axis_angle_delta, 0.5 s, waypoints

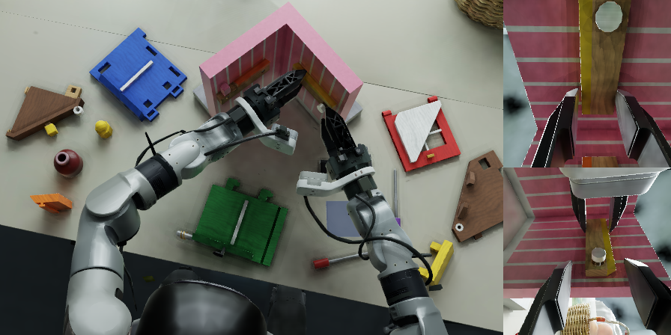R 387 -92 129, 83 56 -2, 3 -1 100, 46. L 442 -39 133, 75 -66 -2, -2 1 -100, 30. Camera 77 -32 936, 25 5 -97, 20 -98 0

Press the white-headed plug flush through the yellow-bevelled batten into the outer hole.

right position: -1.2 -1.1 0.2; rotation: 0.71 -0.45 0.54 0.6; gripper: 4.7
left position: 0.0 0.1 0.0; rotation: -0.55 0.17 0.82 0.6; gripper: 0.0
